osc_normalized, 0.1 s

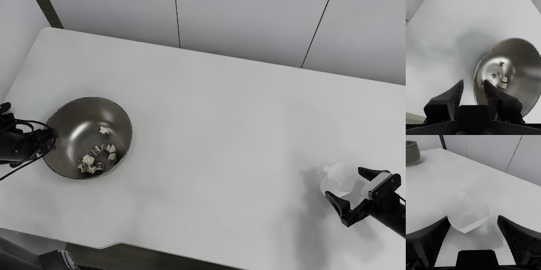R 303 -265 52, 62 57 -55, 68 -74 0, 99. L 270 449 91, 34 -10 -94, 45 -85 26, 45. Camera 4 31 853, 42 6 -90, 15 -99 0

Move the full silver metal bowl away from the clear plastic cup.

[-0.040, -0.046, 0.084, -0.008, 0.006, -0.064, -1.00, -0.037, 0.010, 0.098, 0.017, -0.026, 0.009, -0.69]
